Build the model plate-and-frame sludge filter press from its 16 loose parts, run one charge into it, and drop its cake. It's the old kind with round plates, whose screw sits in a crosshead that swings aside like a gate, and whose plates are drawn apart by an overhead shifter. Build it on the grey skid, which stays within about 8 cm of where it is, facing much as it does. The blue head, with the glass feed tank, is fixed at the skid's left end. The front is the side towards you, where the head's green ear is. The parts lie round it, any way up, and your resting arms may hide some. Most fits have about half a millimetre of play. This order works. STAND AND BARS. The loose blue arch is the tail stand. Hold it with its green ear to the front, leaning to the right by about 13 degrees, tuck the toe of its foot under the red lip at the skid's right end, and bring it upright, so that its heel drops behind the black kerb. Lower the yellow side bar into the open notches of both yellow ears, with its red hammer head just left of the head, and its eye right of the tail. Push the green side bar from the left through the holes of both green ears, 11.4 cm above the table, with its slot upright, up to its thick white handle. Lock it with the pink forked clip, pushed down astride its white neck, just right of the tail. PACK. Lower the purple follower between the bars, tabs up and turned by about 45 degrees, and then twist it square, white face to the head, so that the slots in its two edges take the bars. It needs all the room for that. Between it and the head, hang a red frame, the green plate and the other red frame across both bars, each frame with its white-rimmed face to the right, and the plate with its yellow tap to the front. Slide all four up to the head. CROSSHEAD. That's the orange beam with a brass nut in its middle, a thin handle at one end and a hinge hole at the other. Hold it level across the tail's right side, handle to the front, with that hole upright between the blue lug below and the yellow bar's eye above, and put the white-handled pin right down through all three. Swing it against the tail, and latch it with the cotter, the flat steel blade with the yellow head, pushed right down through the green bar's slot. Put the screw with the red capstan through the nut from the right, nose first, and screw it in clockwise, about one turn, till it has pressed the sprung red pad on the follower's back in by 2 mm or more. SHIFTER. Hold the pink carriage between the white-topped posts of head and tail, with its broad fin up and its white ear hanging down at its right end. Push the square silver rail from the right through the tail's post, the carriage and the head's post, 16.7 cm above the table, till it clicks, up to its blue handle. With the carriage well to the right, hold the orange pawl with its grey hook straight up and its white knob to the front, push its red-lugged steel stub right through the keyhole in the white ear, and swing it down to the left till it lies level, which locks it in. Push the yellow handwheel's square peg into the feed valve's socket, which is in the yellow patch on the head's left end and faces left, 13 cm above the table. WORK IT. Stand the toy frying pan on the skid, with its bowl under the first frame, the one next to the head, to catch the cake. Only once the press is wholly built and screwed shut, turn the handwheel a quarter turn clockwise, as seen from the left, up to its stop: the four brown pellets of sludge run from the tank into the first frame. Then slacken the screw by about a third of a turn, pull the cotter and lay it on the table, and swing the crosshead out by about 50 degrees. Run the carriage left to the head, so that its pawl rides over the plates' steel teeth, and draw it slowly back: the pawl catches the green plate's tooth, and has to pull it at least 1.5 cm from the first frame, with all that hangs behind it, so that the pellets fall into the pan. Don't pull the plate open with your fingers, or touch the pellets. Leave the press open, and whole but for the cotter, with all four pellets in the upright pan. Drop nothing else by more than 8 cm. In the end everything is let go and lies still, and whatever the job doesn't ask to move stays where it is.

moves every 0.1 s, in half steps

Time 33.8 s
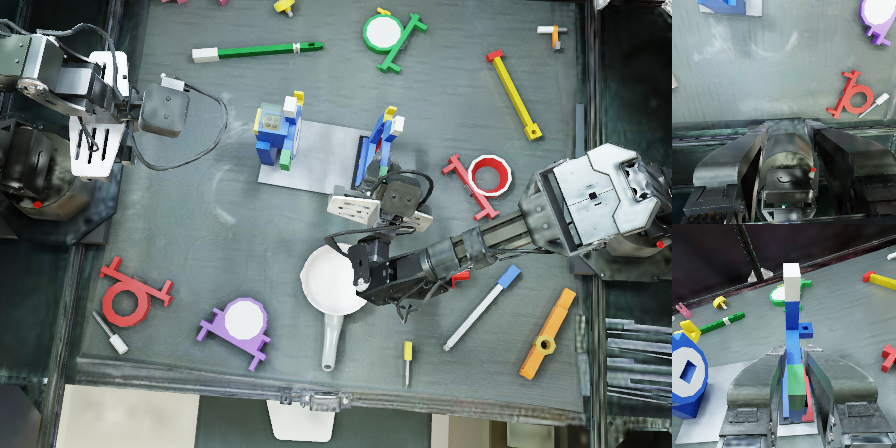C577 R520728331511525596596522483012 L435695321512599499494500400032

R494498501495500485490
R488498502495502485490
R488500502495502483490
R486500500495502483490
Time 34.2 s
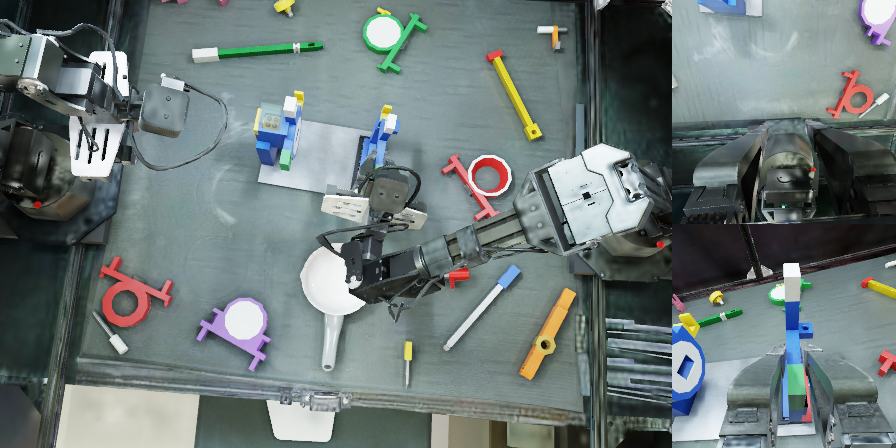C577 R518728331513526596598513483012 L435695321512599499494500400032

R486500502495502483490
R488500502495502483490
R488502502495502485490
R490502500498502486490
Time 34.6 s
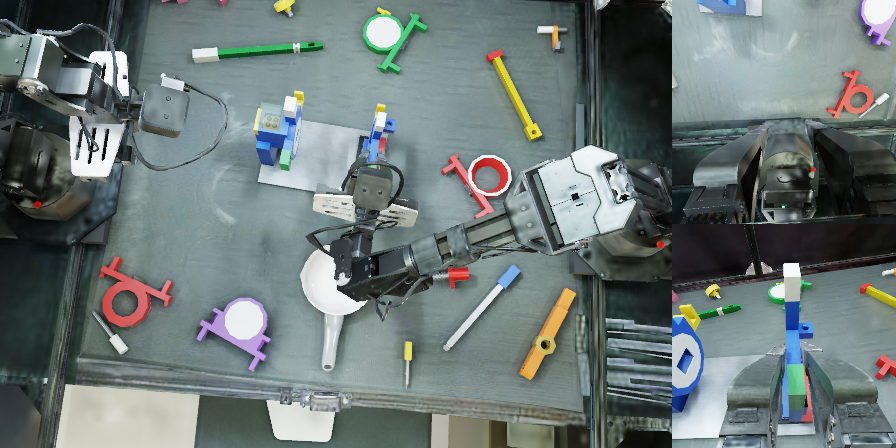C577 R515728332516526595598504483012 L435695321512599499494500400032

R492502501498502490490
R492502501497502494490
R496500501
hold
